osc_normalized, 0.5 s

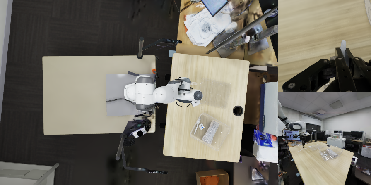R 372 -29 89, -1 1 -100, 34 94 0, 9. Camera -66 0 2023, 2 0 -100, 100 -2 2

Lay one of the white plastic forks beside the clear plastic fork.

[-0.135, 0.153, -0.239, 0.009, -0.002, 0.342, 0.99]
